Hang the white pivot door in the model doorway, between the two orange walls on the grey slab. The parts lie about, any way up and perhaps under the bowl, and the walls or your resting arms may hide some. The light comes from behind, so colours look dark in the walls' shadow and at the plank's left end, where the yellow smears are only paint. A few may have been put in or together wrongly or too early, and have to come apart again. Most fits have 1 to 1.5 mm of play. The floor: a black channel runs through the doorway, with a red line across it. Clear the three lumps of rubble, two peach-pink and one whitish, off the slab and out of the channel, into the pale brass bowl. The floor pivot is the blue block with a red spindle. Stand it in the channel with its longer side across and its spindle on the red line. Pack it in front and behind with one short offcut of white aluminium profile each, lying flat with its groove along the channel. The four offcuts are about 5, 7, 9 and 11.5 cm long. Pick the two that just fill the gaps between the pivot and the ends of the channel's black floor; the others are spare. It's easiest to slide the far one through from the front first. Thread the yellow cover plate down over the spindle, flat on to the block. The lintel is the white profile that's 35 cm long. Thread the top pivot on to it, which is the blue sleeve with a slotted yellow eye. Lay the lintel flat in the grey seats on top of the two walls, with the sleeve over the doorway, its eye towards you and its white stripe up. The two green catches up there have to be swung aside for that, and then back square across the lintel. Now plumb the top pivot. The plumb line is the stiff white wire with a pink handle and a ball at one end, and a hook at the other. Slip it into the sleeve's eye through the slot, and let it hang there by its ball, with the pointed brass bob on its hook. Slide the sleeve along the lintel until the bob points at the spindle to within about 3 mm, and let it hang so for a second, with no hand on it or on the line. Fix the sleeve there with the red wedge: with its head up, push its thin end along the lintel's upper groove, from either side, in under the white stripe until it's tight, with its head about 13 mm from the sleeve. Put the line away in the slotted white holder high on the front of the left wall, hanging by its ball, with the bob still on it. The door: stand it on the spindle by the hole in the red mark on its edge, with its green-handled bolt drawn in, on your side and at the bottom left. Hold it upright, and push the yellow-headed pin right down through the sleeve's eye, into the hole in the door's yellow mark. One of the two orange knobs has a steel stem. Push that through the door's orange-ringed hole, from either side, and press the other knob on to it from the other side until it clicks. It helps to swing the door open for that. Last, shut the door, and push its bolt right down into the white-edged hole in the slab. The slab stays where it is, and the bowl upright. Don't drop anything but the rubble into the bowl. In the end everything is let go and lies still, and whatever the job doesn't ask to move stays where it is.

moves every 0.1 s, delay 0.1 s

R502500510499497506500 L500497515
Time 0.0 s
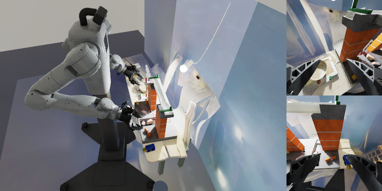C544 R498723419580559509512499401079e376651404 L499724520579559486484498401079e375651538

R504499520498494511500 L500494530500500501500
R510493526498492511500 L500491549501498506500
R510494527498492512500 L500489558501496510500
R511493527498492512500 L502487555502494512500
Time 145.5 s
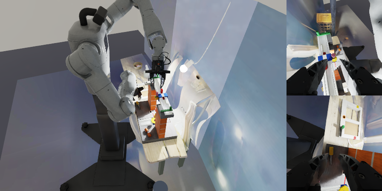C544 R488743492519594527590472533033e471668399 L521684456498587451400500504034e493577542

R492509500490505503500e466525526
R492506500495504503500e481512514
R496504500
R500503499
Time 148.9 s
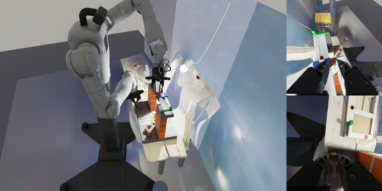C544 R487753494516597518592479532016e450680408 L521693451496586450400499505014e498583537

R509473464522491497490e462486431
R508477448525500496490e445476424
R504475451528507496490
R501476451526512497490
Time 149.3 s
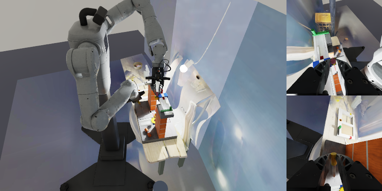C544 R491741483520584551588462527016e438673385 L521693451496586450400499505014e498583537

R501477452524516498490
R500478456524517499490 L500498500
R500479458524518500490 L500495500
R501480459523519502490 L500492500
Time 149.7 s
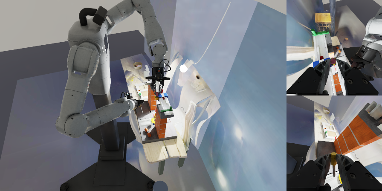C544 R494730468535560572589454495016e422659368 L521693451496586450400499505014e498583537

R502480460523519503490 L500491500
R505478460524518503490 L493494499
R507477460524517504490 L486496497
R512475460524515505490 L481497498
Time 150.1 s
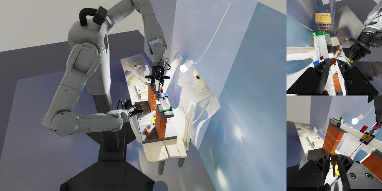C544 R497717451558529576581469450016e414647362 L520691450497586450400499505014e497582538

R515473460525514505490e495489496 L481497500
R516475464522510504490e499491496 L483498510
R515478469518507504490 L485498519
R509488483509503502490 L486499529500501499490
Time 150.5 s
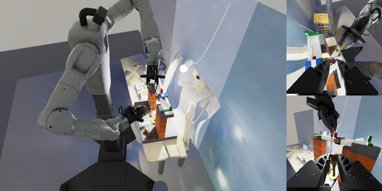C544 R504705435570506571571497430016e413642360 L512690452496586450400499505014e495580541

R502498496 L484499534e486499533
L482500537e483500536
Re493503504 L482500536500500501490
Re492504504 L482499536
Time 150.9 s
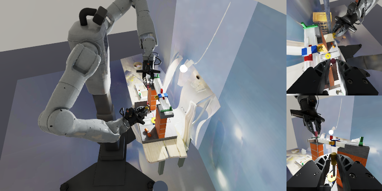C544 R506703433572504570570500428016e415641359 L507690464497586450400500506014e490579552

L483499537500501500490
L485500533
L487500529e477503527
L490499523e481504522
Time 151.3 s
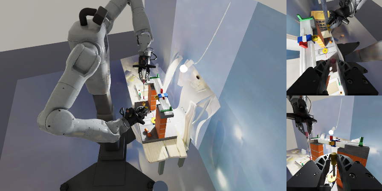C544 R506703433572503570570500428016e413642360 L500690480496586450400500508014e480578564

L493499517500500501490
Re494503504 L497499509
Re494503504 L499499503
hold
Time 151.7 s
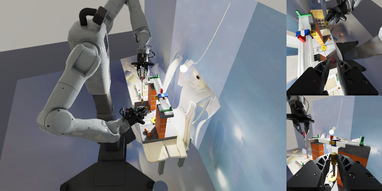C544 R505703433571504570570501429016e412643360 L498690486495587450400499508014e475578570

hold
hold
hold
L504500500
L508501501
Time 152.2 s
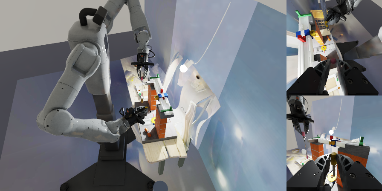C544 R505703433571504570570501429016e411643361 L498690486495586450400499508014e475578570

L512502502499500500490
L512501502
L511501502
L510501501
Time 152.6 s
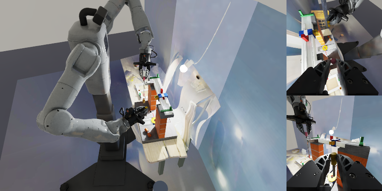C544 R505703433571504570570501429016e411643361 L502690487495586449400499508014e476579570

L510501501
L510501502
L506503501
L502505500
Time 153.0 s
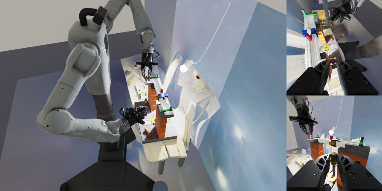C544 R505703433571504570570501429016e411643361 L505691487495586449400499508014e477579569

L501506499
L501506500
L501503500
hold
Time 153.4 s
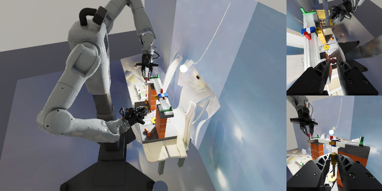C544 R505703433571504570570501429016e411643361 L505693487495586449400499508014e478580568

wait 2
L501500500500500500516
L501500500500500500516
L501500500500500500512
hold
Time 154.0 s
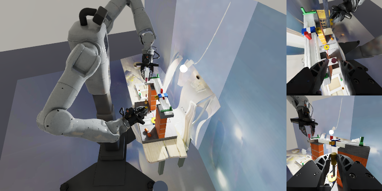C544 R505703433571504570570501429016e411643361 L506693487495586449400499508027e478580568

hold
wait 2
L500491505
L501481511
L499481518501504500500
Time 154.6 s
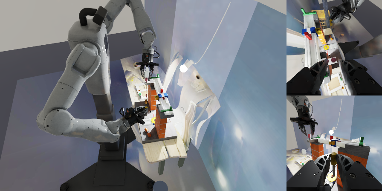C544 R505703433571504570570501429016e411643361 L505691488494586449400498509028e477579569

L495485521502509501500
L489497528504518502500
L485506535505526503500
L482514537506528505512
